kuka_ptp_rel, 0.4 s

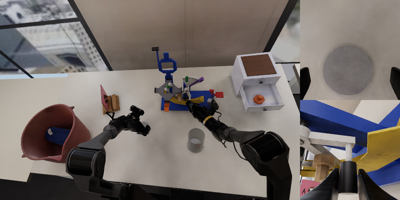R joints 33 119 -54 -9 -47 76, 439 -9 98, 76 59 -26, 0 -41 -91, 19. L joints -2 94 -43 -26 24 46, 329 249 50, 35 -17 -92, -44 -90 0, 99. Camera -6 1 892, 50 22 -84, 12 -98 -18

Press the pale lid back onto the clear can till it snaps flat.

R: PTP_REL {A1 -0.09, A2 -0.07, A3 0.07, A4 -0.12, A5 -0.01, A6 0.06}
R: GRIP(0.0)
L: PTP_REL {A1 -0.04, A2 -0.14, A3 0.04, A4 0.12, A5 0.08, A6 -0.16}
L: GRIP(99.5)
